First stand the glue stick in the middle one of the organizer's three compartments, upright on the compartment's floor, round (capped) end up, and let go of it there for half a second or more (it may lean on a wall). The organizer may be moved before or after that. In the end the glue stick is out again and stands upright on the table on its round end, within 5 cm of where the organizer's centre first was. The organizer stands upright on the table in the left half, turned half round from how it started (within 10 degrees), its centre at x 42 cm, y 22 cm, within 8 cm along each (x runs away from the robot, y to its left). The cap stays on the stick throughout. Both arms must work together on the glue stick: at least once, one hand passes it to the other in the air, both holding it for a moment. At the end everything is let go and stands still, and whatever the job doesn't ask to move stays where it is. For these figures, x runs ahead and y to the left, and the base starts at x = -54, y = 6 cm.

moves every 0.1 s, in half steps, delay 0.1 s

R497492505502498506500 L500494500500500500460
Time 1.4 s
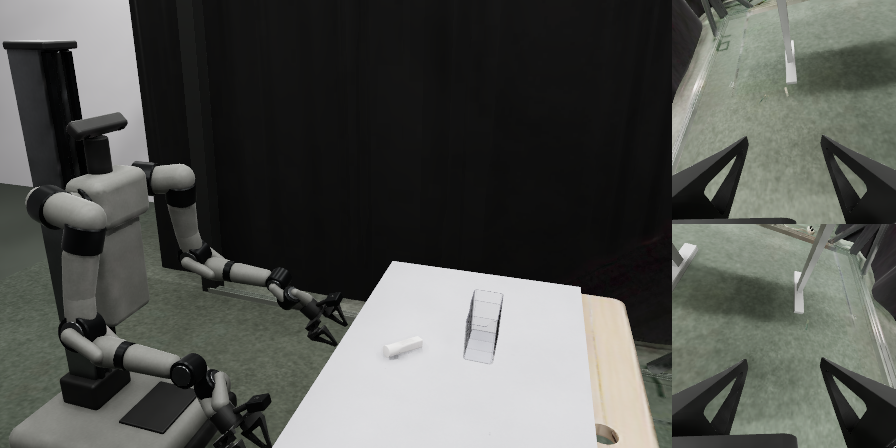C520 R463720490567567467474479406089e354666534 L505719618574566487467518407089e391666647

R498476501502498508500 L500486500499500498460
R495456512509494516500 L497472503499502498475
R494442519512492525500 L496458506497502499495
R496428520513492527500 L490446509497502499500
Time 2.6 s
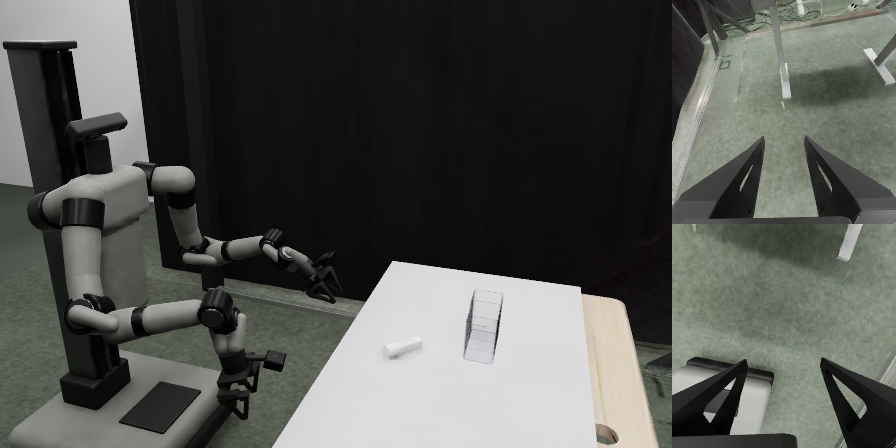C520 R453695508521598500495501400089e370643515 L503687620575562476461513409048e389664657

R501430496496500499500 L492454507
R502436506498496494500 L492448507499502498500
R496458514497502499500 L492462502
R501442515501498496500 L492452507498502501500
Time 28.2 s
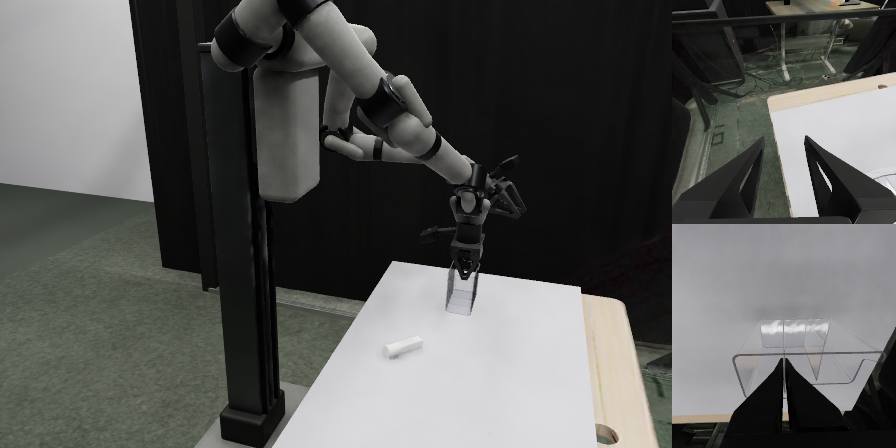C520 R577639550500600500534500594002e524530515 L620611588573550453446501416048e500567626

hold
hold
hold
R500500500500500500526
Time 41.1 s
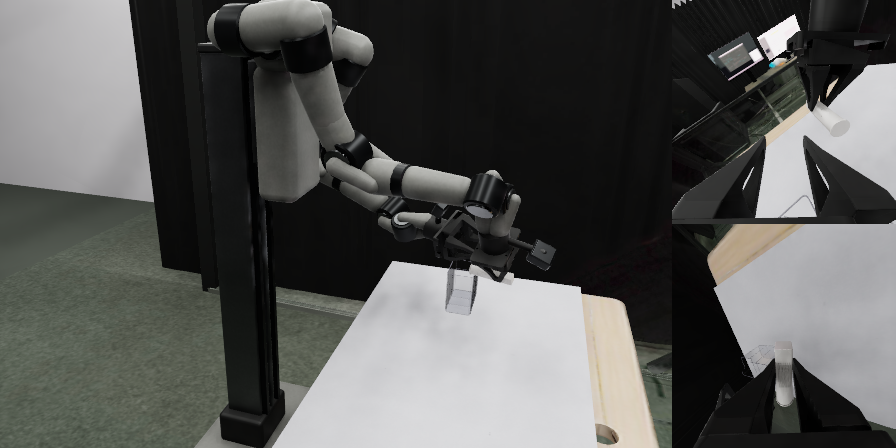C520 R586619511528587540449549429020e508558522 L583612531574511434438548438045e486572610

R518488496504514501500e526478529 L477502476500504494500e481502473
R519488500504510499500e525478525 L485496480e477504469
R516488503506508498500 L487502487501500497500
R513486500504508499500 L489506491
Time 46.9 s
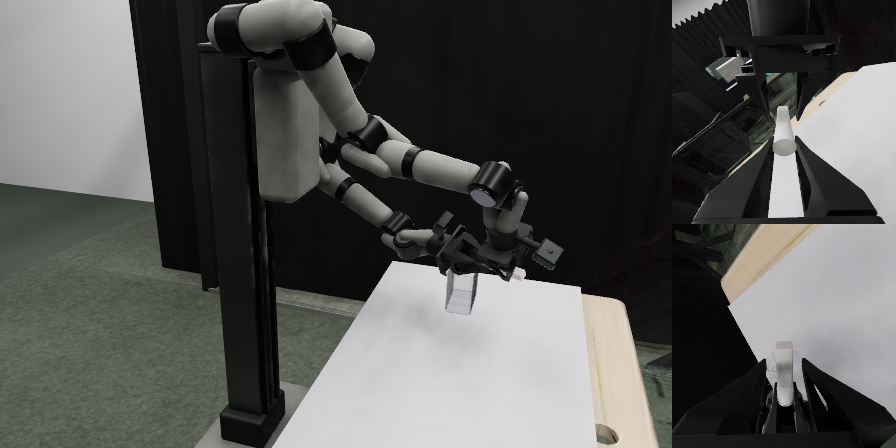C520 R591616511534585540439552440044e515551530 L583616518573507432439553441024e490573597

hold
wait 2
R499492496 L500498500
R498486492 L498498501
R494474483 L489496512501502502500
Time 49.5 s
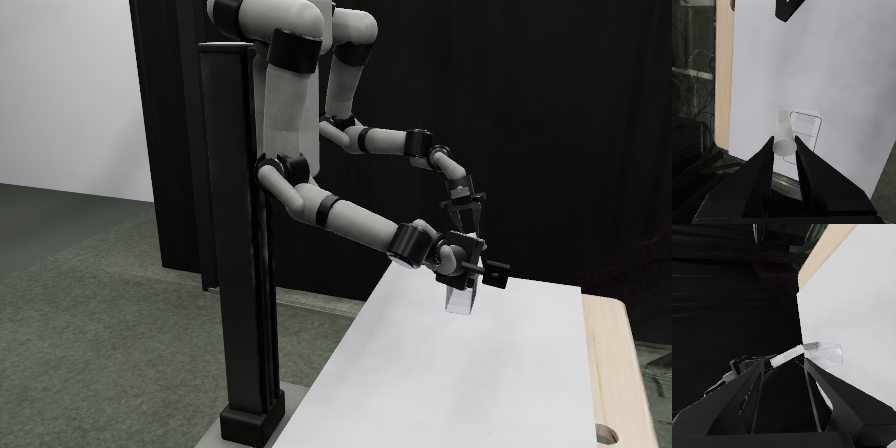C520 R575609513568524569483597483049e476563506 L579612546520592467405527517024e503560622

R475510506516500484500 L503498535531512517500
R480512502508500493500 L502498527520506510500
R484510501505500496500 L503496522517504507500
R487506504506500494500 L497500522518506511500
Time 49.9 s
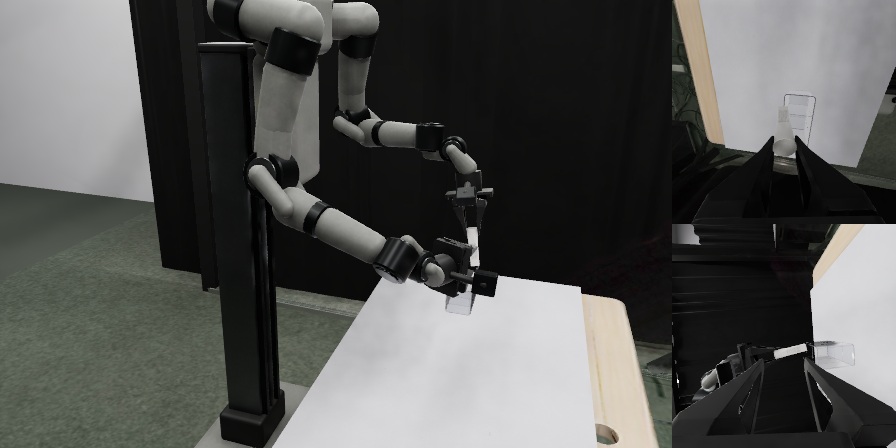C520 R572609514570509571493600494049e472563502 L580611551510598482405515527024e513556623

R483512506506500494500 L499498523518506511500e550466511
R482512504505500496500 L506496523518504509500e552462512
R484510503503500497500 L506496523518504509500
R489508504503500497500 L504496524518504509500
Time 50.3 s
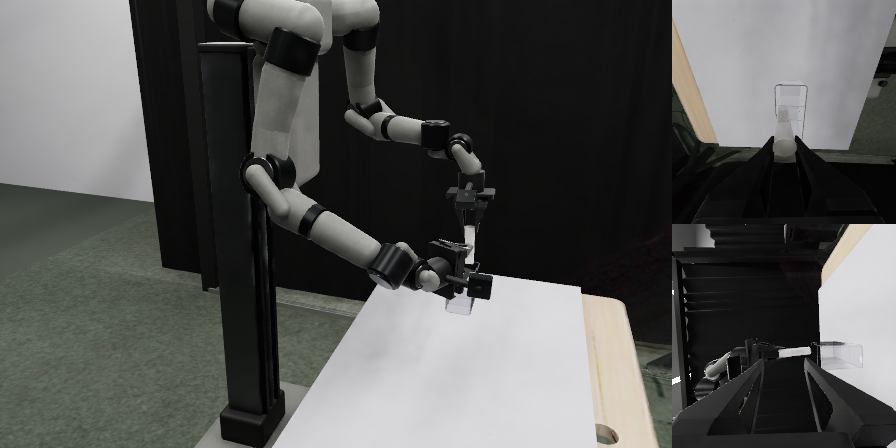C520 R570609514571501571499600499049e471562501 L579611554503600494406505533024e520551624

R490510503 L497498516511502507500e529474505
R492510502 L501498510e519480506
R494506502 L505498509
R494506502 L504500507
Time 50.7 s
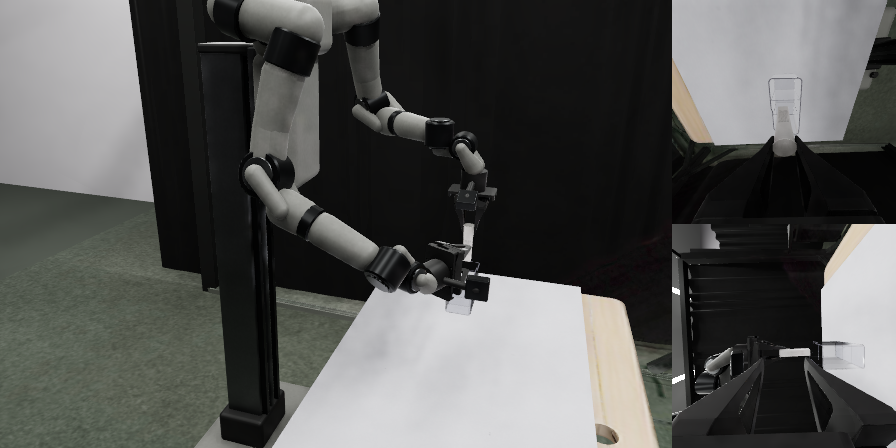C520 R570610515571499570500600501049e470562501 L579611555499600499406500535024e525548625

R494506502 L502500508
R496506501 L502498506
L504498505
hold
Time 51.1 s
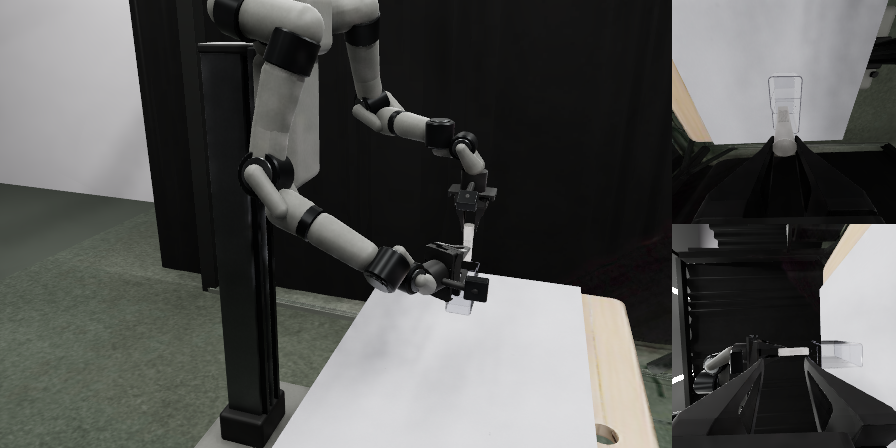C520 R569610515571500571499600501049e470562501 L579611556500600500406500535024e525548625

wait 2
L497504503
L495508504
L492516507
L490522508e512482511
L487536506e513484506
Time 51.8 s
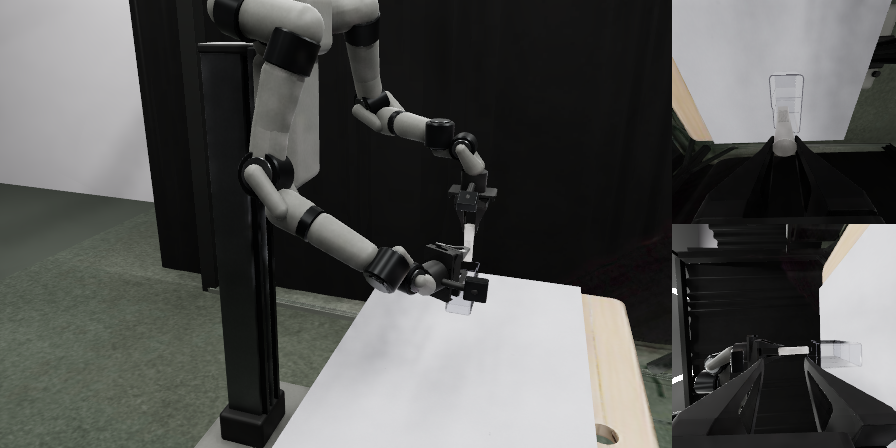C520 R569611515571500571499600501049e470562501 L579612557500600499406500534024e525547625

L496540508
L504540501
L499544492
L497550490
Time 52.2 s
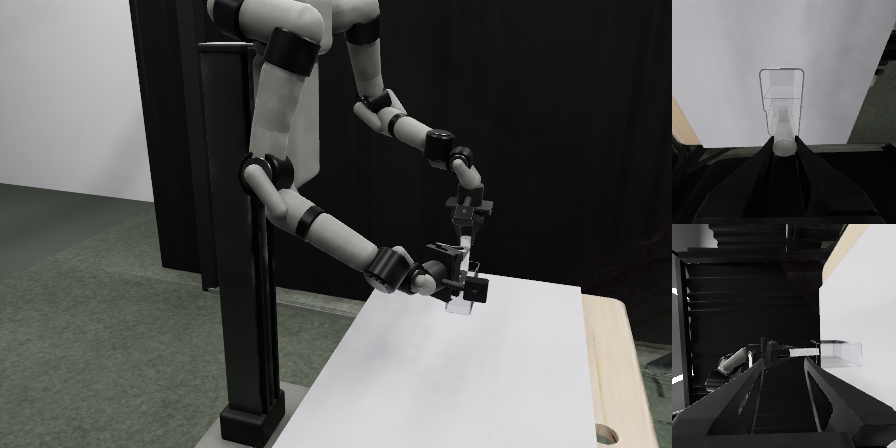C520 R569611515571500571499600501049e470562501 L579621559500600502406500534024e526547625

L495552491
L495534491e499506485
L496524489e502502487
L499524492
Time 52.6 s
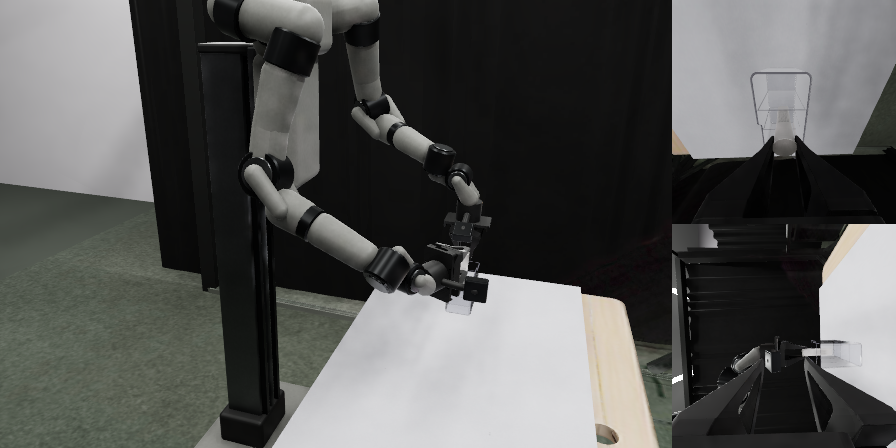C520 R569611515571500571499600501049e470562501 L579630560499600501406499533024e524549622

L498522488
L496518489
L497514490
L499514492
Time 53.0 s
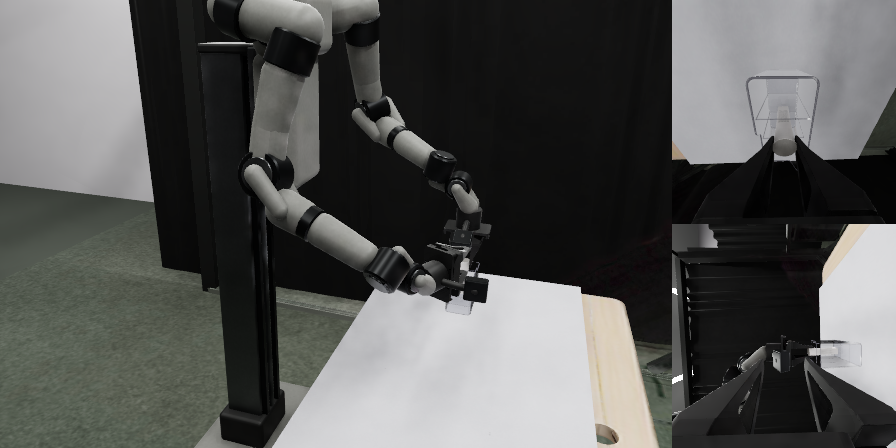C520 R569611515571500571499600501049e470562501 L579634559500600501406499534024e525550620

L498516492
L496516493
L496514493
L498506494
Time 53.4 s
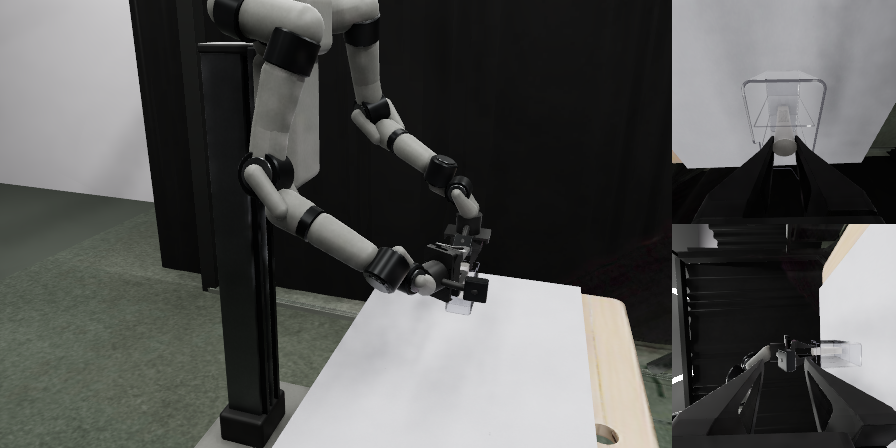C520 R569611515571500571499600501049e470562501 L579637559500600501406499534024e524551618

L498500492
L499500492
L499500492
L498500494
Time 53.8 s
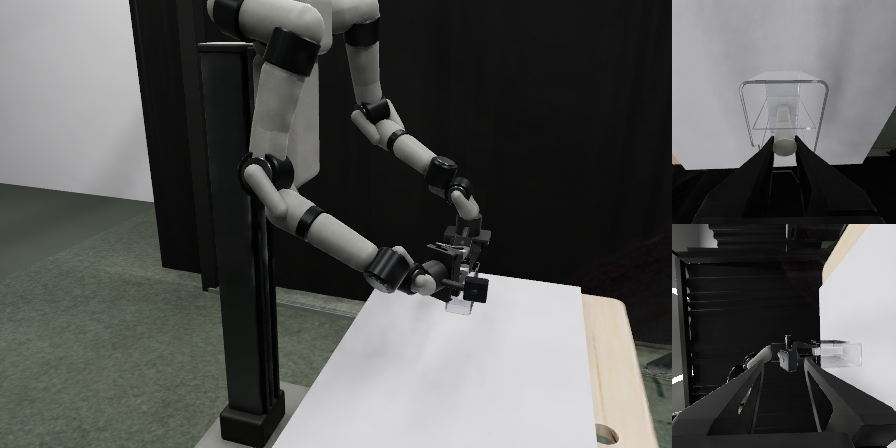C520 R569611515571500571499600501049e470562501 L579638558500600501406499534024e524551618

hold
hold
hold
hold
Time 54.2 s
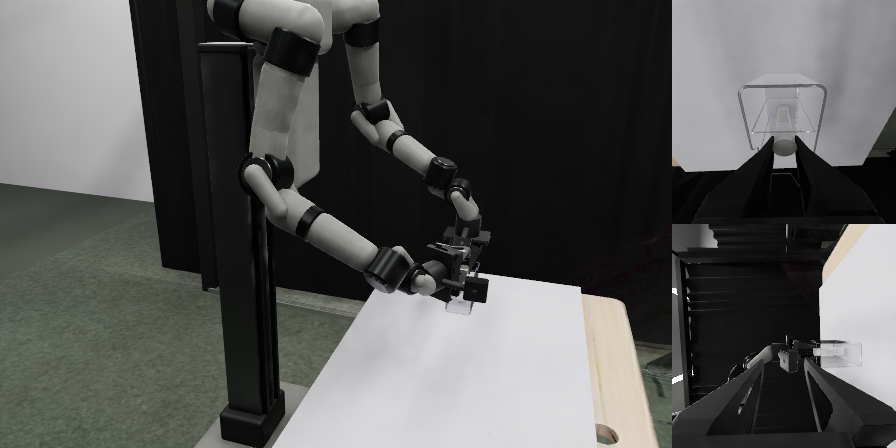C520 R569611515571500571499600501049e470562501 L579638558499600501406499534024e524551617

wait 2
L499500498
L499502496
L496502495
L495504497
L496504501502500499514
L498502501502500499509
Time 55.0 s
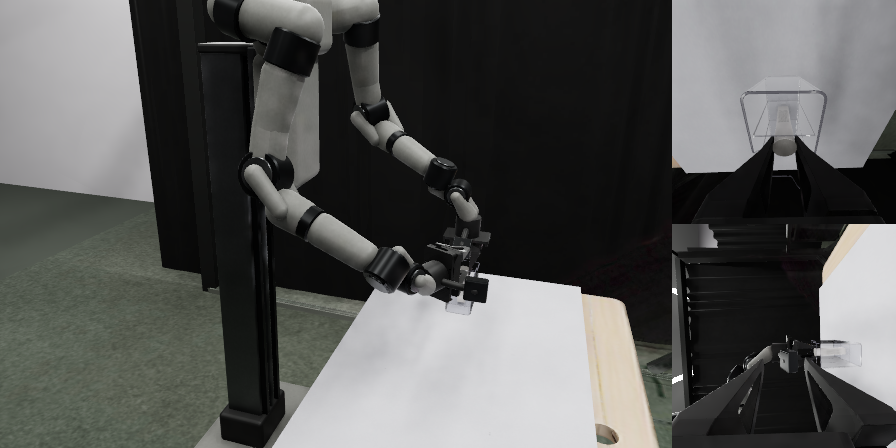C520 R569611515571500571499600501049e470562501 L578638557499600500406500534027e524552617

hold
hold
hold
hold
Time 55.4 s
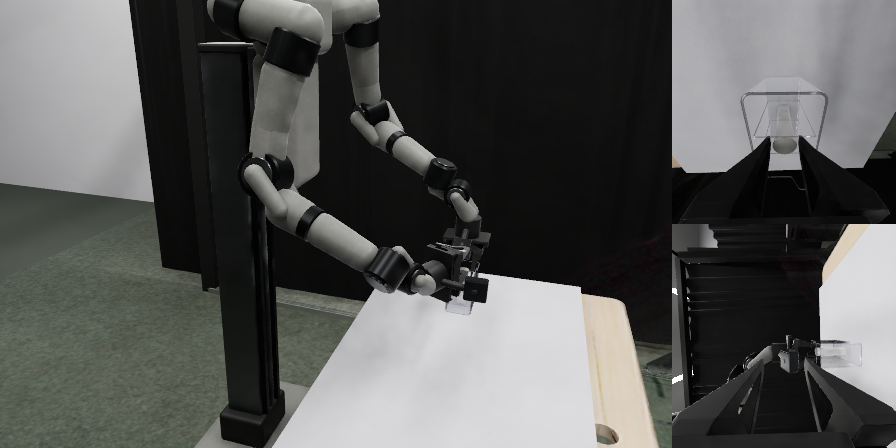C520 R569611515571500571499600501049e470562501 L578639557500600500406500534034e524552617

L500494500
L500488500
L499478503
L497470499
L497476503
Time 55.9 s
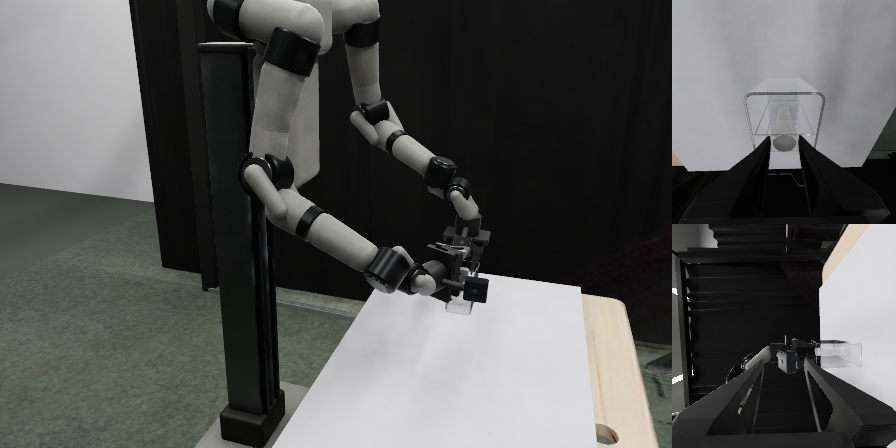C520 R569611515571500571499600501049e470562501 L578637556500600500406500534034e524551617

L501480504
L499486503
L499492503
L499496503
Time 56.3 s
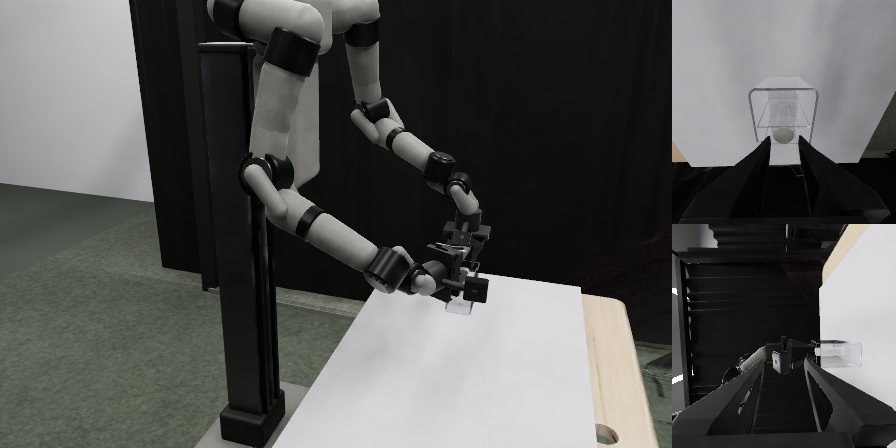C520 R569611515571500571499600501049e470562501 L578634557500600500406500534034e524551619

L499496503
L499496503
L499496503
L500496500
L500496500
hold
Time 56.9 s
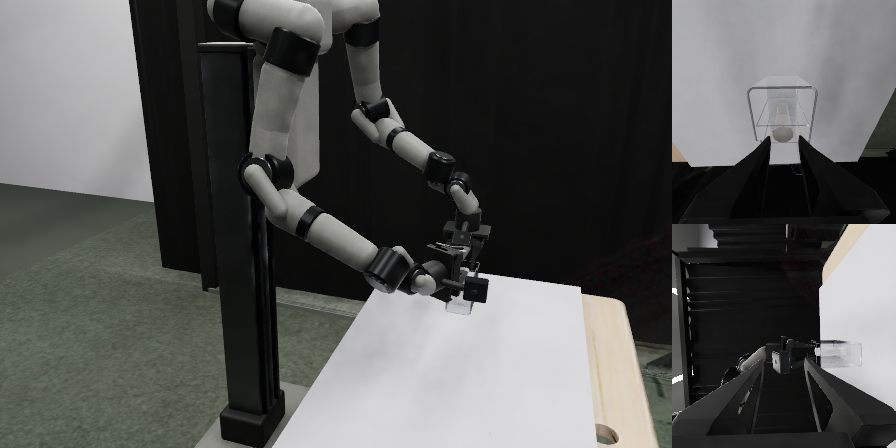C520 R569611515571500571499600501049e470562501 L578634557500600500406500534034e524550619

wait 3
L499498496
L500500494500502500500
L499504492
L500508494
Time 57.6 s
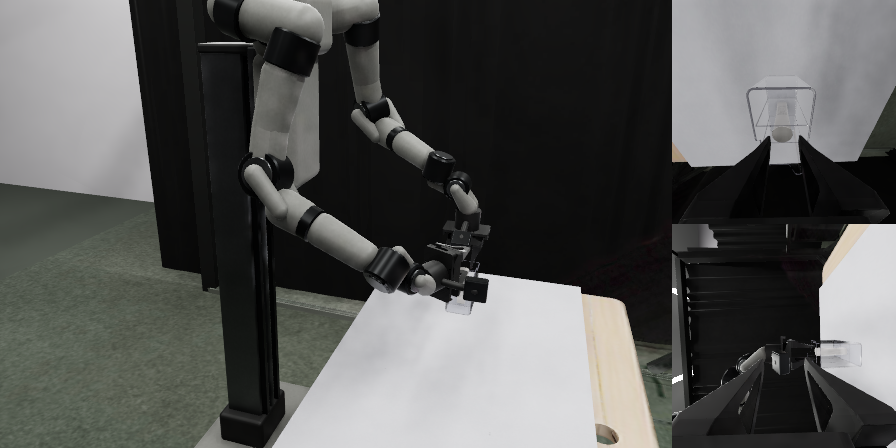C520 R569611515571500571499600501049e470562501 L578634557500600501406499534034e524550619

L500514494
L501516496
L503516495
L503510497
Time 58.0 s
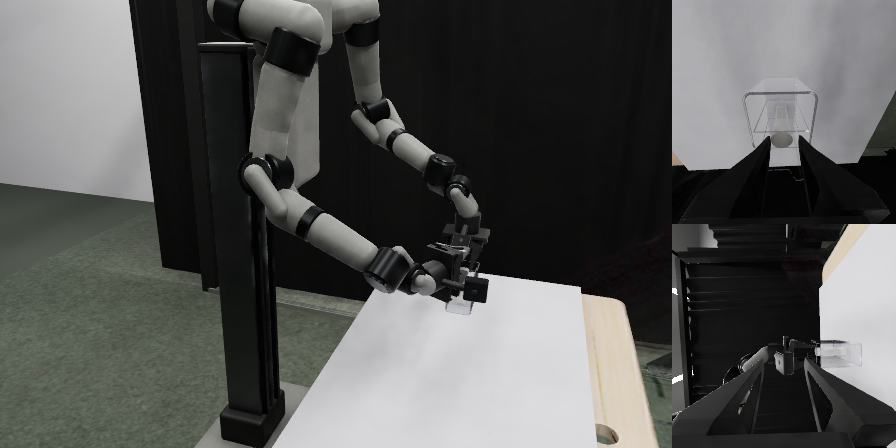C520 R569611515571500571499600501049e470562501 L577636556499600501406498534034e524551618

L503510497
L503514497
L504510499
L504504499
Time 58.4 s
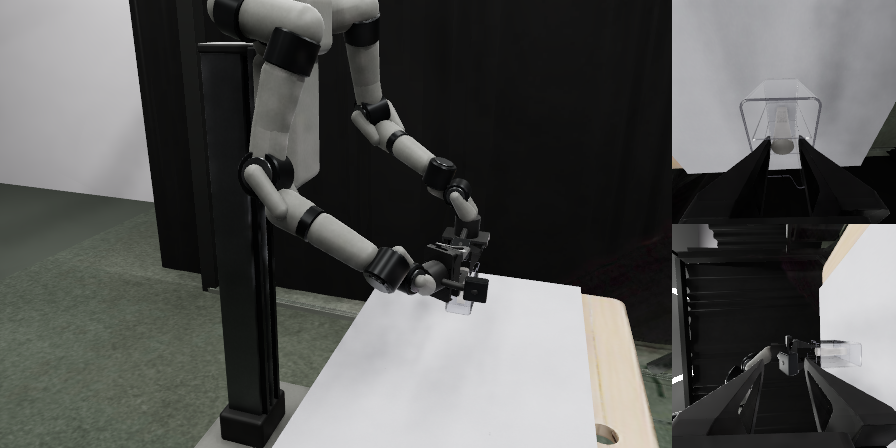C520 R569611515571500571499600501049e470562501 L577638556499600501406499535034e524551616

L504504499
L504504499497500499495
L504504499497500499495
L503502501498500501495
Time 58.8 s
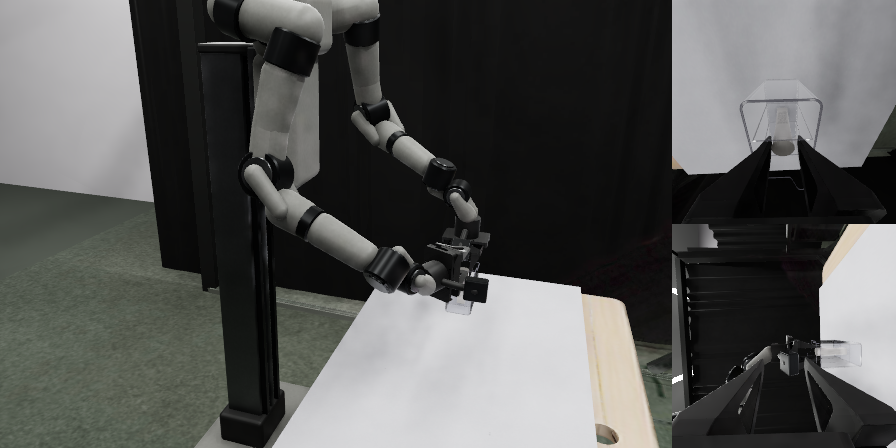C520 R569611515571500571499600501049e470562501 L578638556499600501406499535030e524551616

L500502500500500500495
L502500499500500500495
L500500500500500500495
L500500500500500500495
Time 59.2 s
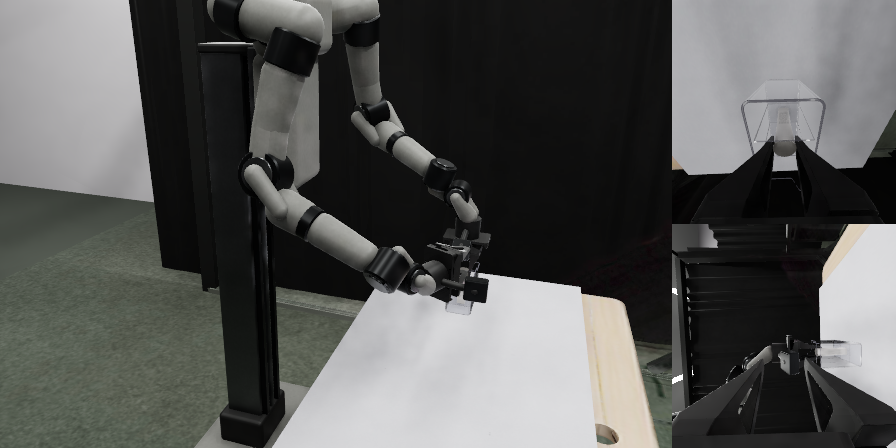C520 R569611515571500571499600501049e470562501 L578639556499600501406499535025e524552616

L500500500500500500495
L500500500500500500508
hold
hold
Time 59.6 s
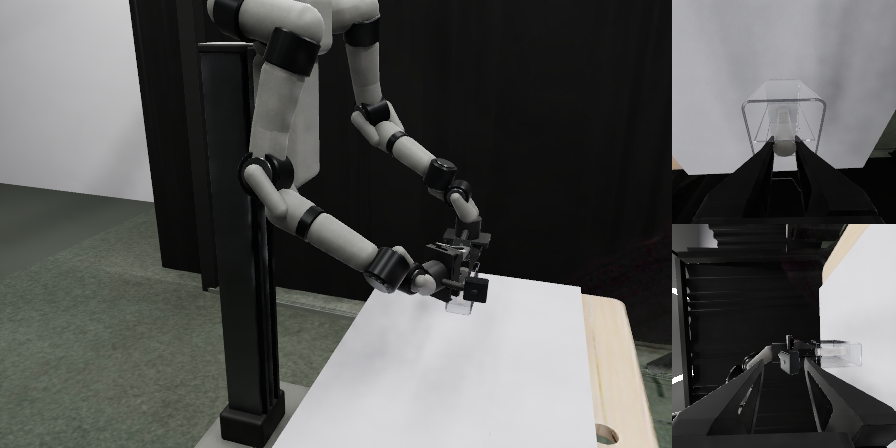C520 R569611515571500571499600501049e470562501 L578639556499600501406499535024e524551616

hold
L499488503
L501478504
L499452503
L502432506
L501416504
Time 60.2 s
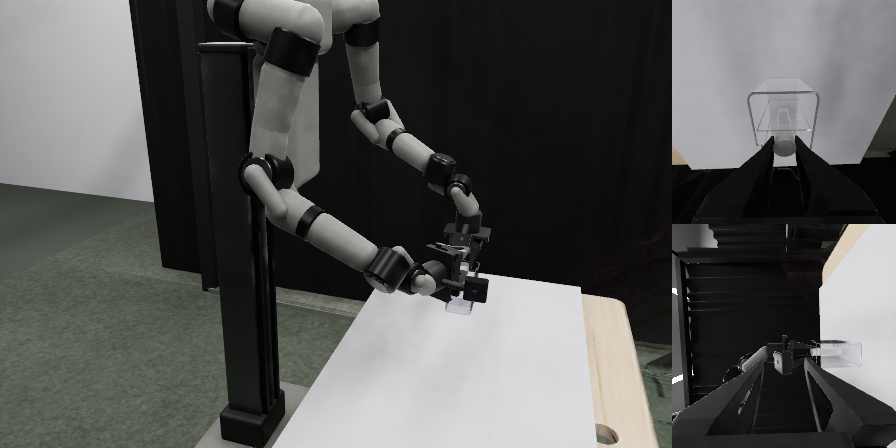C520 R569611515571500571499600501049e470562501 L578634556500600500406500535024e524550619

L506404504
L505404503498500501500
L503412501494500502500
L496448495482498504500e509472535
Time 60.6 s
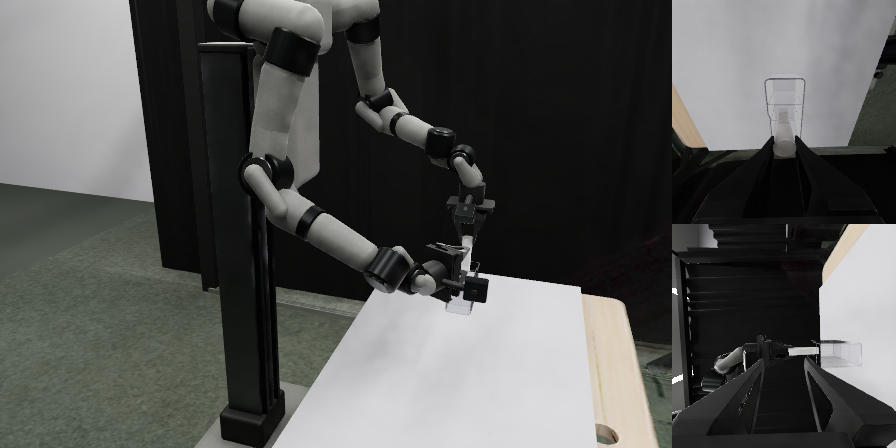C520 R569611515571500571499600501049e470562501 L579616556500600498406500535025e527545625

L496476487472494505500e492488532
L503490489468492504500
L494496483465494507500
L482502478463496510500
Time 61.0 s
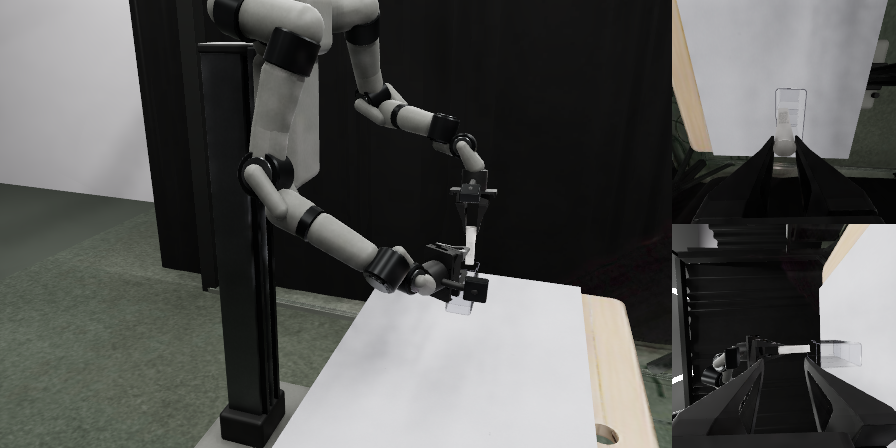C520 R569611515571500571499600501049e470562501 L580611553497597478405504530025e525544631

L485500480465496507500
L489496480465494507500
L488496477463494508500
L488498477463494508500
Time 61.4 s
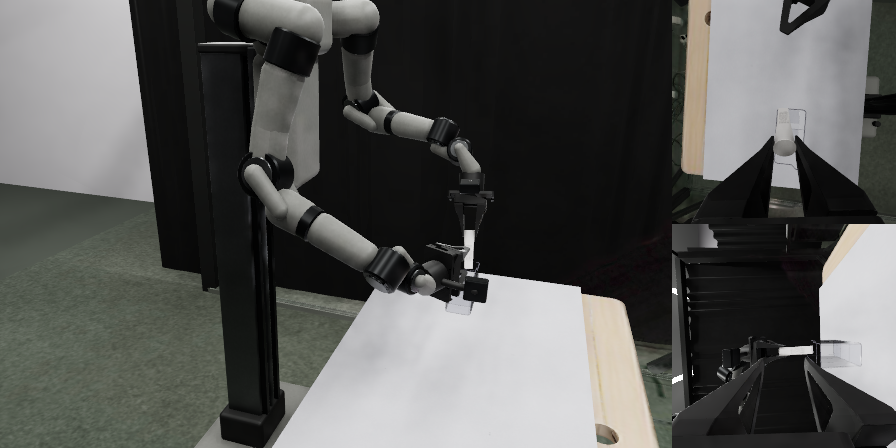C520 R569611515571500571499600501049e470562501 L578612550494588453403507525025e517549633

L488498477463496508500
L491500478465494507500
L493496477465494507500
L491494473463494508500
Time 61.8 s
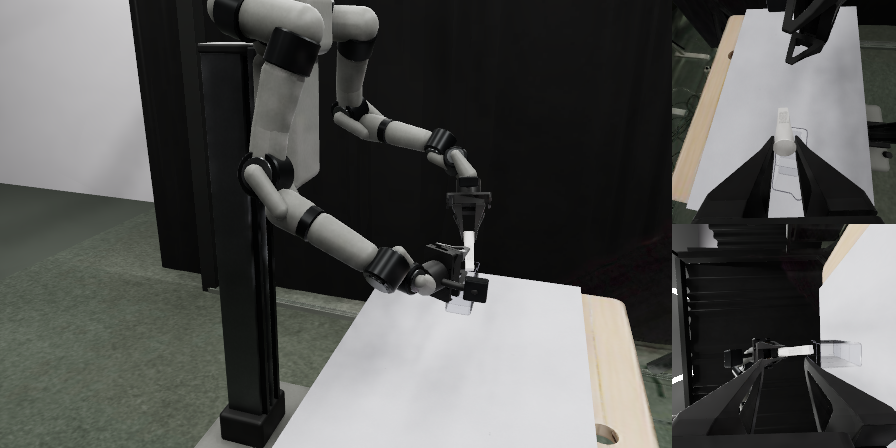C520 R569611515571500571499600501049e470562501 L577612546493572431402508519025e510553632

L494496477463494508500
L494496477463494508500
L496492476463492508500
L498490475462492506500
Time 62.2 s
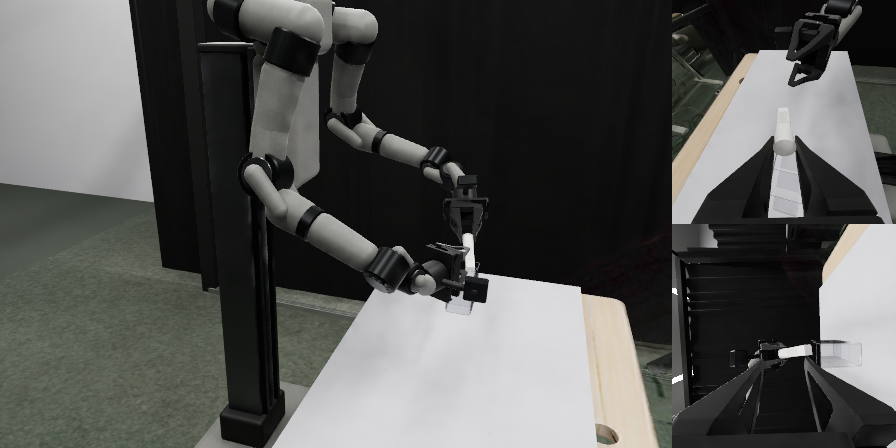C520 R569611515571500571499600501049e470562501 L576612541493551414401507513025e505557628

L499492477462494506500
L497492478463494508500
L497490478465496507500
L498490482476498504500
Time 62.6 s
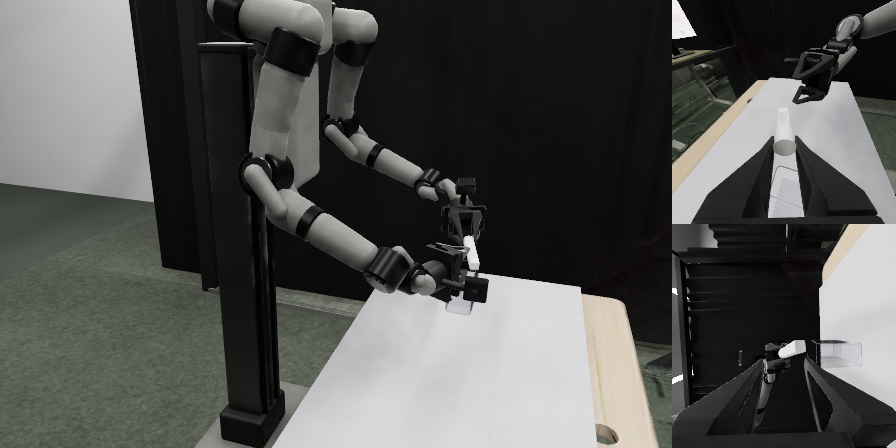C520 R569611515571500571499600501049e470562501 L575612538497527404400505505025e503561621

L501490483480498502500
L501486485473498502500
L501488483476498504500
L503488484480498502500
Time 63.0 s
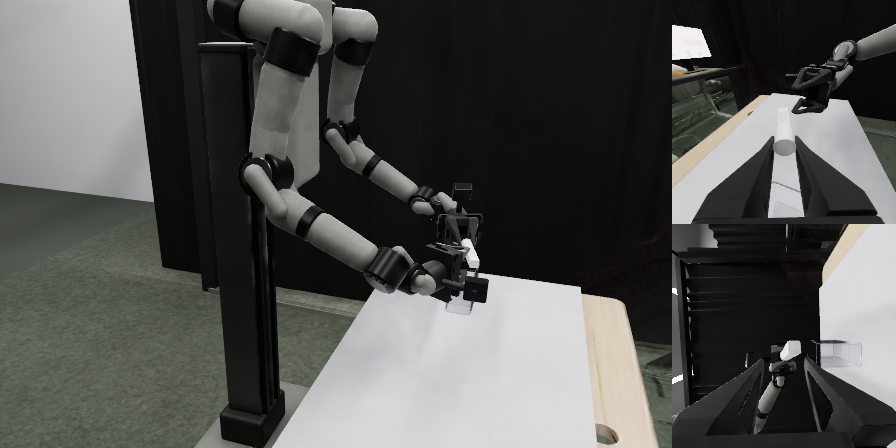C520 R569611515571500571499600501049e470562501 L574613535499510401400501501025e504563614

L508482487481500500500
L510484491489500499500
L508484493
L506486498
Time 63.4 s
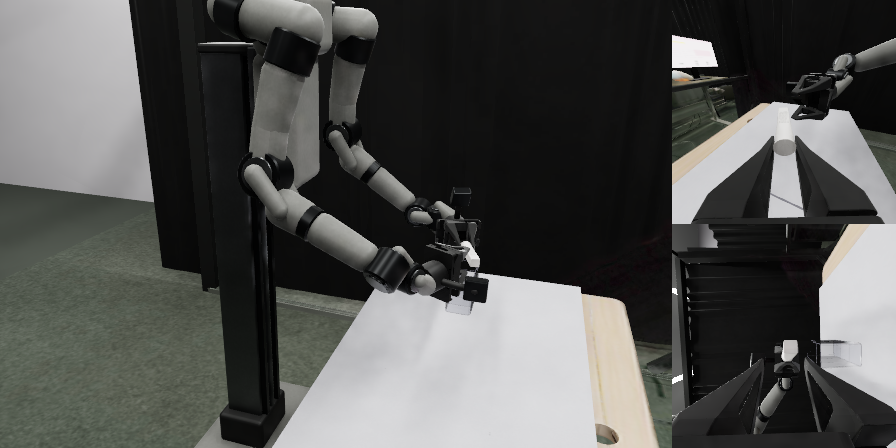C520 R569611515571500571499600501049e470562501 L573613534501501400400499499025e505564609

L506488498
L506488498
L506490498
L504490499
L504492499
L502494499
hold
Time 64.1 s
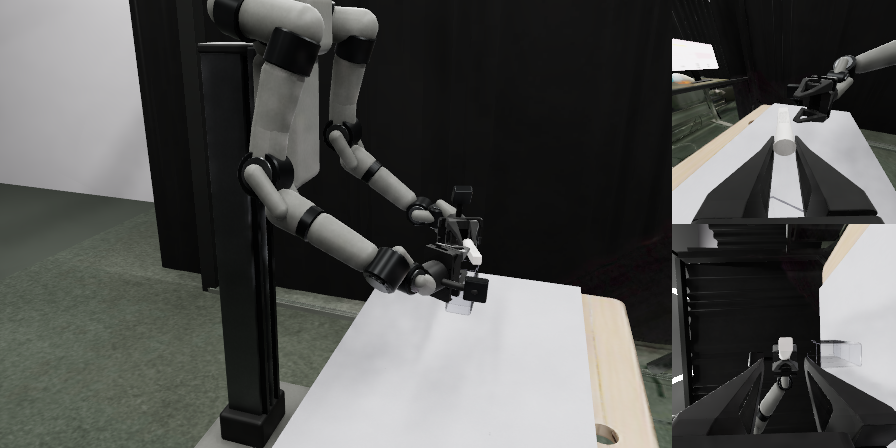C520 R569611515571500571499600501049e470562501 L574611533501500400400500499025e505563609

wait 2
R503502510
R507504517
R515506527
R520504529
R519502527
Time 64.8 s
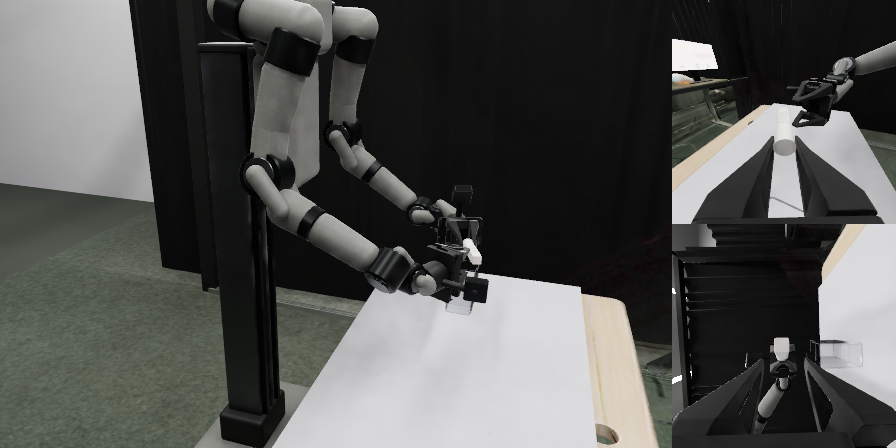C520 R570612518571500571499600501049e471563502 L574611533501500400400500499025e505563609

R519498519
R514496512
R512498511
R513500513
